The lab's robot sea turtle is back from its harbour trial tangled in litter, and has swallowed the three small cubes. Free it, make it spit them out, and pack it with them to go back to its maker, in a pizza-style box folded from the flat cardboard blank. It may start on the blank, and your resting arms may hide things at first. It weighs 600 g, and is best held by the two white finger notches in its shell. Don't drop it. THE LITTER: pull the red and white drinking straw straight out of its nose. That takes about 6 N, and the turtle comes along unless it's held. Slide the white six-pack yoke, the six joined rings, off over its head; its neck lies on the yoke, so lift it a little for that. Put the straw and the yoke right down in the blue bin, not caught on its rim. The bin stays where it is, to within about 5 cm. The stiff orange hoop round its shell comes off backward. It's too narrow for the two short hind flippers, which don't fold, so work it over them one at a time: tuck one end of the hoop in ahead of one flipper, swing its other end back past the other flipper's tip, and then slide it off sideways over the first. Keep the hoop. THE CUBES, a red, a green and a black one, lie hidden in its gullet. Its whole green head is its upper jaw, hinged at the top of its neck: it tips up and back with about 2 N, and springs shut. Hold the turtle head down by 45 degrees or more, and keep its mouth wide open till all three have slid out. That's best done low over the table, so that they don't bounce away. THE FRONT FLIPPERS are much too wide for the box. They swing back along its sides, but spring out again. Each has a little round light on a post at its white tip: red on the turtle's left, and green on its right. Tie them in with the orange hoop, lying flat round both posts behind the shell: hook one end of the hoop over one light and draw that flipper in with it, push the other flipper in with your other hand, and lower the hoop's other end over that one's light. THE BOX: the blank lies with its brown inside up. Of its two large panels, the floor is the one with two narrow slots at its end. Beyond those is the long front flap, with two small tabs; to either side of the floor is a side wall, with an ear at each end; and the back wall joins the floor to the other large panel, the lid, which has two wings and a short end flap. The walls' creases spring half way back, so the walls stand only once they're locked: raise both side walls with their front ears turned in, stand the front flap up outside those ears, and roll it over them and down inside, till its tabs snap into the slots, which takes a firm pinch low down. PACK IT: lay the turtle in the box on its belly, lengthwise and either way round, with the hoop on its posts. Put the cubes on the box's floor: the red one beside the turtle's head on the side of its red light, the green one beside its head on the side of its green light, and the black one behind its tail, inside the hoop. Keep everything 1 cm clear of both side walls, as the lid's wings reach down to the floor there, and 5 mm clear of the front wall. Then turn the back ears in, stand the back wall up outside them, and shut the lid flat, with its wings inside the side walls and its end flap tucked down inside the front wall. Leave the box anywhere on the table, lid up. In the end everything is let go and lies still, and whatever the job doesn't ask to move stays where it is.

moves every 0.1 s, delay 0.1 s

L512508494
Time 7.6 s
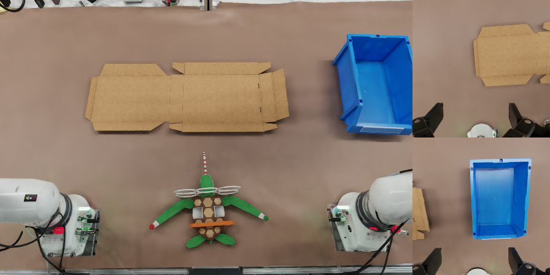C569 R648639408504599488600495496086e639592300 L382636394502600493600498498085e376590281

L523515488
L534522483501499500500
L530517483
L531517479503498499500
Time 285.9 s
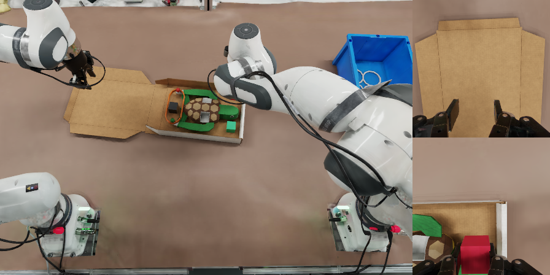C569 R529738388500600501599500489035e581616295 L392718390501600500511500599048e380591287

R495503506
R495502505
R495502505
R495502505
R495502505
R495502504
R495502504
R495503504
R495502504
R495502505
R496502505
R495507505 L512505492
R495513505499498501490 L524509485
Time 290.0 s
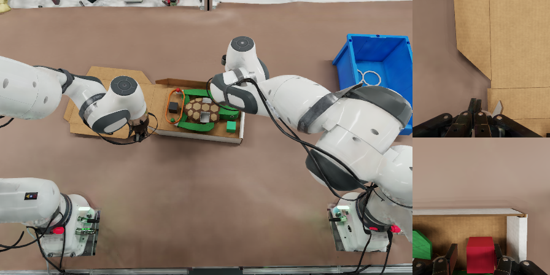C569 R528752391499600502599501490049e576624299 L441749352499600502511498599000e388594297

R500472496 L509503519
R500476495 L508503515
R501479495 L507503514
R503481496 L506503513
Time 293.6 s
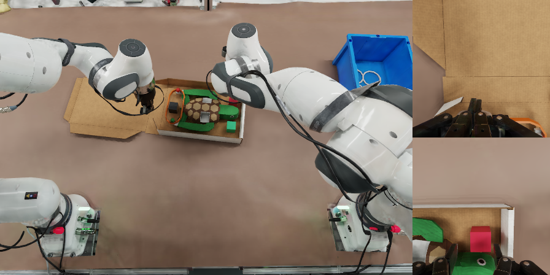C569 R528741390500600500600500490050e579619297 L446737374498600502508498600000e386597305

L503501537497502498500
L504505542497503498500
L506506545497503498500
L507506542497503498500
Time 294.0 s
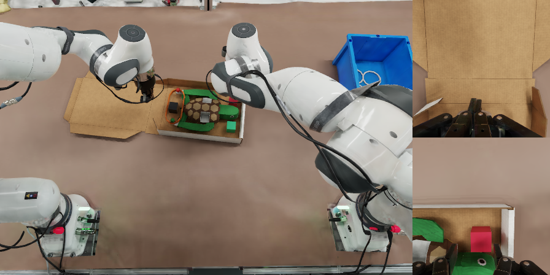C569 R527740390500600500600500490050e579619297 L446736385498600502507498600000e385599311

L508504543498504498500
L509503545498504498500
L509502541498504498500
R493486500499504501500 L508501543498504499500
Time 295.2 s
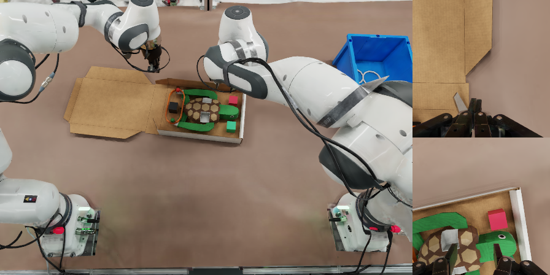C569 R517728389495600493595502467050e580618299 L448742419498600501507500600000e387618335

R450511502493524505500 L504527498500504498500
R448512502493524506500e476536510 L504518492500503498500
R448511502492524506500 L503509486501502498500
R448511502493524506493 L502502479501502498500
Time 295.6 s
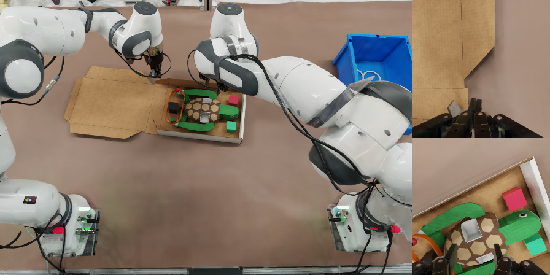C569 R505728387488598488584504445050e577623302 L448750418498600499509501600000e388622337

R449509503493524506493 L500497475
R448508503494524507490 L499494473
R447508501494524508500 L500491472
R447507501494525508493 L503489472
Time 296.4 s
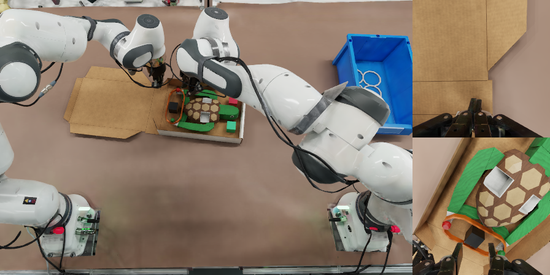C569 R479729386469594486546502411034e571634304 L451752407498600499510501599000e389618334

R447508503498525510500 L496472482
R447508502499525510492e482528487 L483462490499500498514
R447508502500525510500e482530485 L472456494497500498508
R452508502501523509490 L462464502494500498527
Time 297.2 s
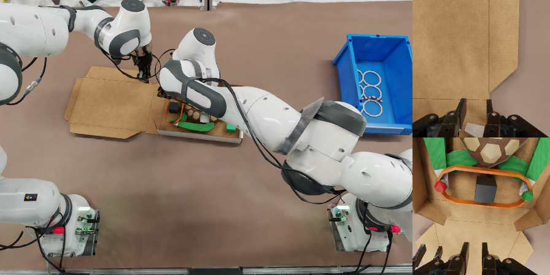C569 R454729385450587501500501400018e566643300 L437740410494600495508506600027e384612329

R465506505503517507494 L472496524488502495520
R463510504503518508495 L474502526488502495528
R462514503503518508495 L476507526488501494517
R464516503503517507495 L480509523489501494517
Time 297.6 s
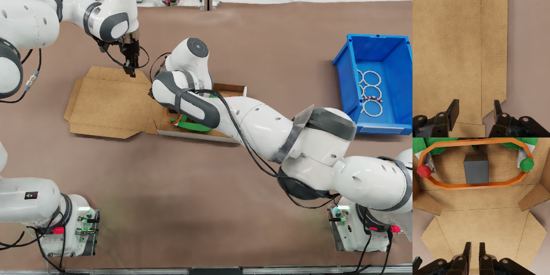C569 R445730385446584509483500402010e563648298 L424739417492599486508515599053e381615333

R471523503503513506493 L492507515491501493505
R477526504503510505494 L502503508494502493500
R483526504503507504494 L509499502496502493500
R486523504503505503500 L511496498497502493500
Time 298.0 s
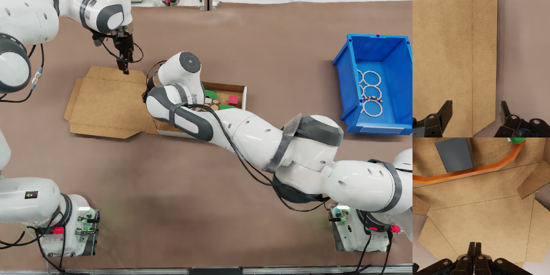C569 R439735384445582516470499405001e561656298 L417742422492598480507521598064e379622339

R488518504503504503500 L511494496497502493500
R489514504502503504500 L511494496497502493500
R490512504502503504500 L510494495497502494500
R490512504502503504500 L510495496497503494500
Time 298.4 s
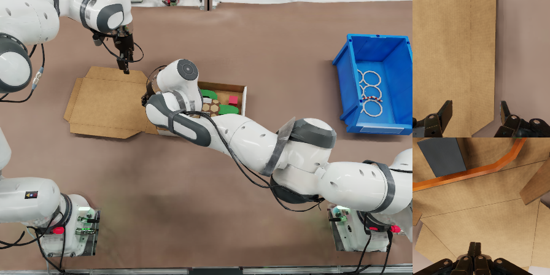C569 R437740384445581518467499406001e561661298 L418742423492598480507521598064e379622339

R490513504502503503500 L510495496497503494500
R490513503503502503500 L510495496497502494500
R491511503503502503500 L510495496497502494500
R493508502503501503500 L510495496497502494500
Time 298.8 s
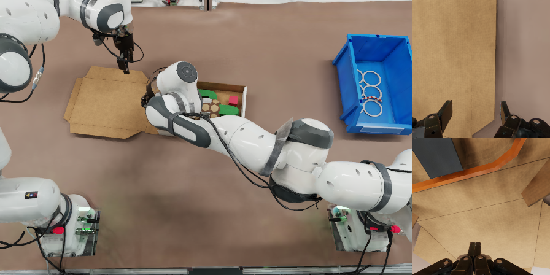C569 R436742385444581519465498406001e560664299 L418742423492598480507521598064e379622339

R494506502502501503500 L510496496498502493500
R494504502502501503500 L510496496498502493500
R494503502502501503500 L510496496498502493500
R494504502502501502500 L510496496498502493500
R494504502502501502500 L510496496498502493500
R495504502502501502500 L510496496498502493500
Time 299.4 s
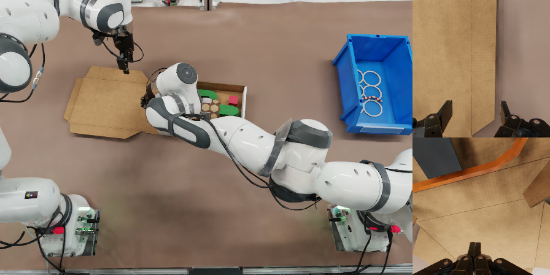C569 R436743385444581520465499406001e560665299 L418742422493598479507521597064e379622339

R495505502502501502500 L508496498498502495500
R496505501502501502500 L504496499499501496500
R495506501502501502500 L502497500
R495505501502501502500 L501498500
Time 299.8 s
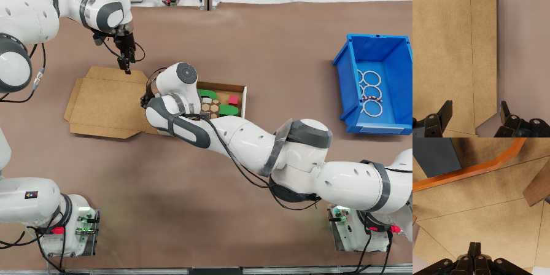C569 R435742385444581520465498406001e560665299 L420741422496597478509523597064e379622339

R495505501502501502500 L501498499
R495505501502501502500 L501498499
R495505501502501502500 L501498499
R495505501503501502500 L501498499
R496505501503500502500 L501498500
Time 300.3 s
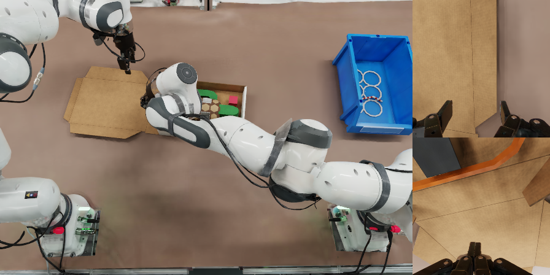C569 R435743385444580520464498407001e560665299 L420741422497597478510523597064e379622339

R497505500
R498503500
hold
hold
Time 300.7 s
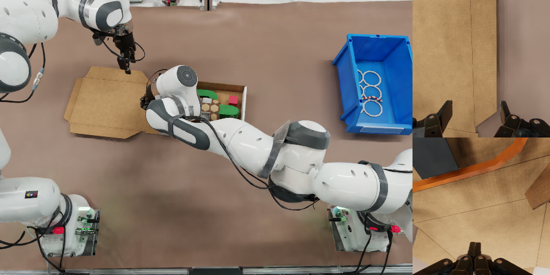C569 R435744385443580521464499407001e560667299 L420741422497597477510523597064e379622339

hold
hold
hold
hold
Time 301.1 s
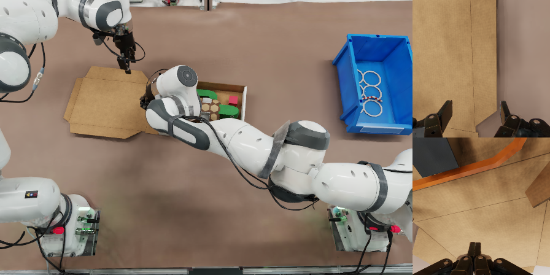C569 R434744386443579521464499407001e560667299 L420741422498597477510523597064e379622339

hold
hold
hold
hold
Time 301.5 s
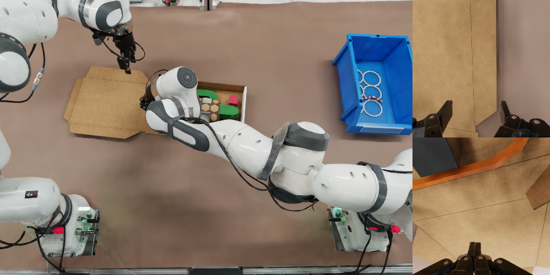C569 R434744385442579522465500406001e560668299 L420741422498597477510523597064e379622339

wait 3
R501507499 L500508499
R501515499 L500517498
R501523498 L500525498
R500527498 L500532498
R499527498 L500534499
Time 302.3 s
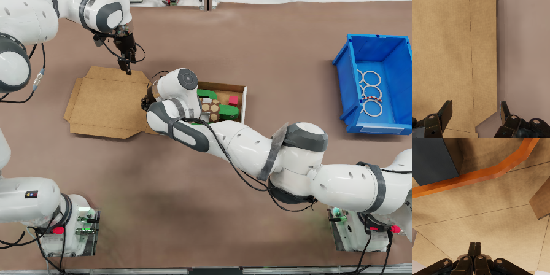C569 R435748385443579522464500407001e560669299 L421743421498597478510522597064e379623339

R497524499 L499533500
R496520500 L499529501
R496516501 L498527501
R495514502 L498525502501501503500
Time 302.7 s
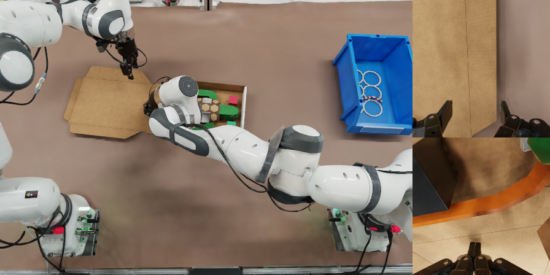C569 R436755384444580523465502407001e560674299 L421750421500597477510523597064e378626341

R496513501 L498525502501501503500
R497513500 L498520502501502503500
R499513500 L498516503502502503500
R500513499 L497511504502502504500
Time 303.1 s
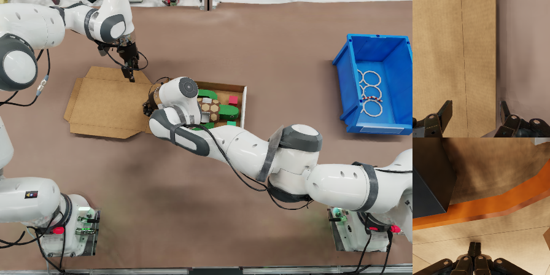C569 R434756385443579523465502406001e561676301 L421754420501597476510524597064e378628343

R501513499 L496509504502502504500
R501513499 L495509500502502504500
R501513499 L495509496502502504500
R502513498 L494509493501502504500
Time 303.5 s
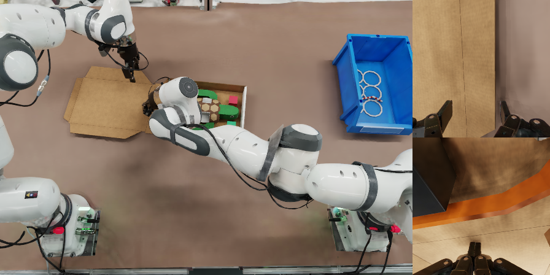C569 R434756385442578523465502406001e561677301 L422755420501597476510523597064e378628343

R502513498 L493508490501502504500
R503513498 L493503490502501504500
R503513498 L492499491502501504500
R503513498 L492494492502501504500
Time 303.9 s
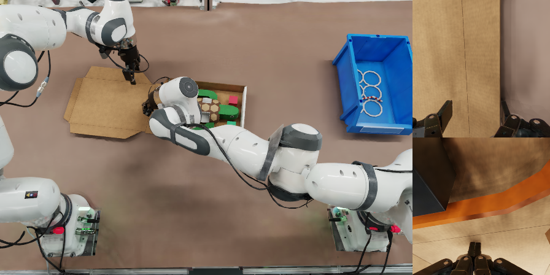C569 R434756385442578523465501406001e561677302 L422756418501597476510524597064e378628343

R503513498 L491491492502501504500
R503513498 L491490491502501504500
R503513498 L492490489501500504500
R503513498 L492491488501500503500
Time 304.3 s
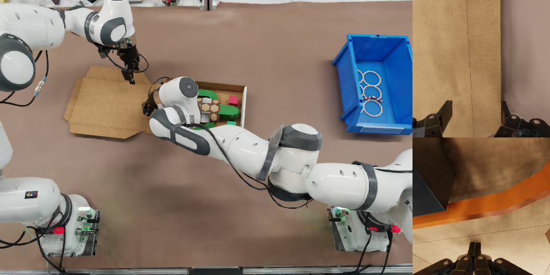C569 R434756385442578523465501406001e561677302 L422754418500597477511523597064e379625341

R503513498 L492491487500500503500
R503513498e502502507 L492491485
R503513498e502502507 L493491483
R504513498 L493492480
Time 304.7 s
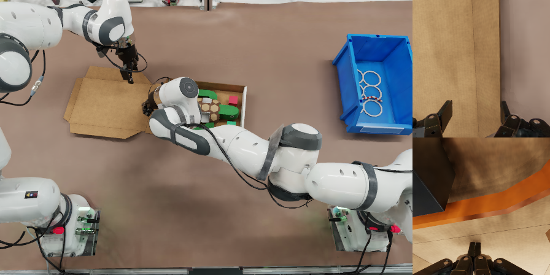C569 R433756385441577523465501406001e561677302 L421751416499598478512522597064e379622339

R505513497498500497500 L494493478
R506513497498500496500 L494498475
R506513497498500496500 L494503474
R506513497498500496500 L494506472
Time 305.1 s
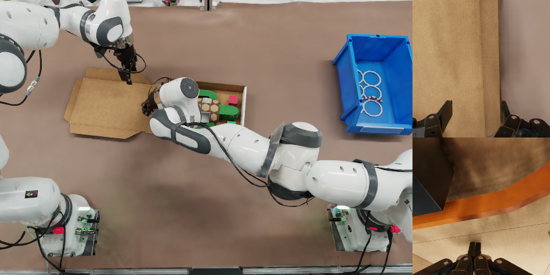C569 R433756386440577523464500407001e562677303 L420749414498598478512522597065e378619337

R506513497498500496500 L494507471
R506513497498500496500 L495506471
R506513497498500496500 L495504471
R506513497498500496500 L496502477
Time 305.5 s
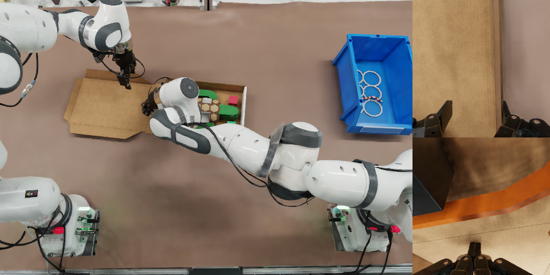C569 R433756386440577523465500406001e562677303 L419750408498598478512522597065e378617335

R506513497498500496500 L497501481
R506513497498501496500 L498490489499498502500
R506513497498501496500 L499478496499498502500
R506513497498501496500 L486471499
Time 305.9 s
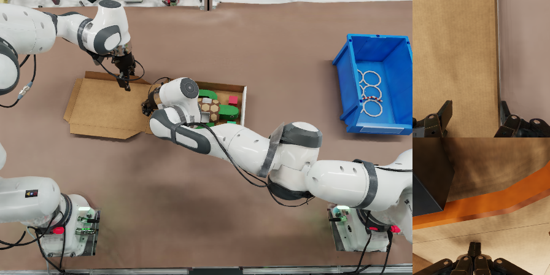C569 R433756386440577523465500406001e562677303 L419750407499598479512521597065e377615333

R506513497498501496500 L474466501501498502500
R506513497498501496500 L474473501
R506513497498500497500 L466483495502500501500
R506513497498500497500 L460493487502500501500
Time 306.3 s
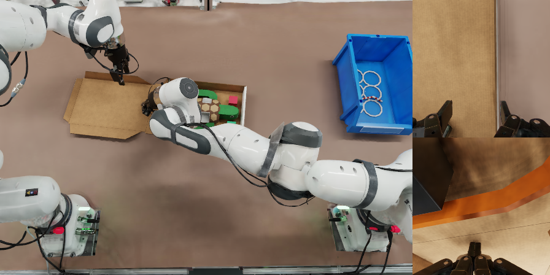C569 R433756386441577523464500407001e562677303 L413741409498598481510519598065e376611329

R506512497498500497500 L455499483503500500500
R506512497498500497500 L464501485
R506512497498500497500 L462500485503500500489
R506512497498500497500 L460498486504501500489
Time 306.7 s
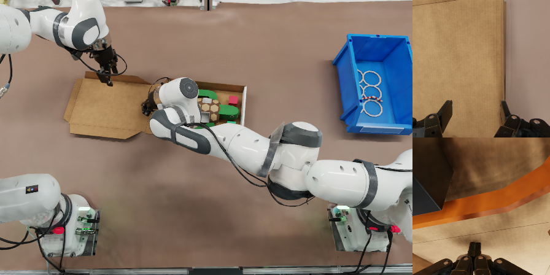C569 R433756386441577523464500407001e562677303 L402741407499598482510518598064e373607324

R506512497498500497500 L456497486505501500490
R506512497498500497500 L465497488504501501500
R506512497498500497500 L463497487504500501490
R506512497498500497500 L462497487504500501490
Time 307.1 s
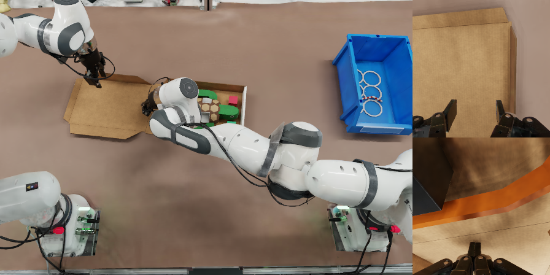C569 R433756386441577523464500407001e562677303 L390741404499599486510514598054e370604320

R506512497498500497500 L457497486505501500490
R506512497498500497500 L465497488504501500500
R506512497498500497500 L463497487504500500490
R506512497498500497500 L462497487504500500490
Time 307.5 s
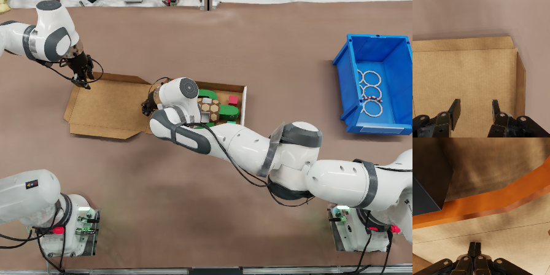C569 R433756386441577523464500407001e562677303 L379741402499599489510511599043e368601315

R506512497498500497500 L458497487504501500490
R506512497498500497500 L467497488504501500500
R506512497498500497500 L465497488504500500481
R506512497498500497500 L465497488504500500481
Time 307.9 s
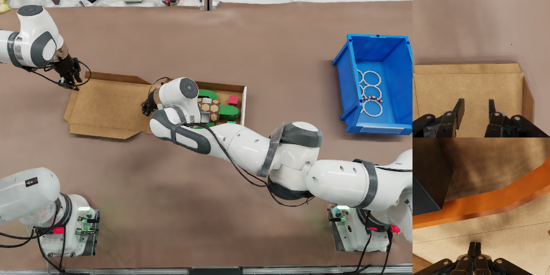C569 R433756386441577523464500407001e562677303 L367740399500600493510507599033e366599311

R506512497498500497500 L463497488504501500482
R506512497498500497500 L467497489504501500500
R506512497498500497500 L472500490503501500485
R506512497498500497500 L479503492503501501485
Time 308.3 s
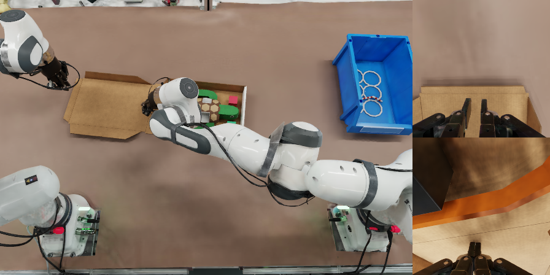C569 R433756386441577523464500407001e562677303 L356740397500600496510504599014e365598309

R506512497498500497500 L484505493502501501485
R506512497498500497500 L487505494
R506512497498500497500 L488505495502501501500
R506512497498500497500 L489504496
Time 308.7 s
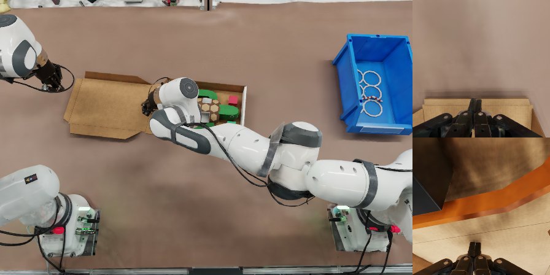C569 R433756386441577523464500407001e562677303 L351742395500600498510502600000e364598308

R506512497498500497500 L489505496
R506512497498500497500 L490505496
R506512497498500497500 L490505496
R506512497498500497500 L492505497
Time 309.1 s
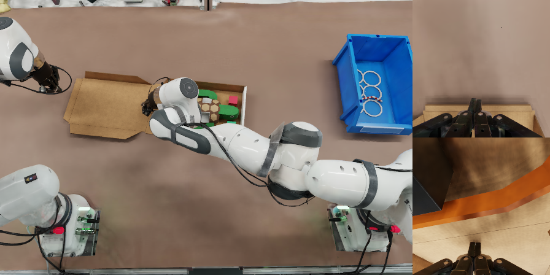C569 R433756386441577523464500407001e562677303 L348742395500600499509501600000e363598308

R506512497498500497500 L494504498
R506512497498500497500 L496504499
R506512497498500497500 L497504499
R506512497498500497500 L498504499
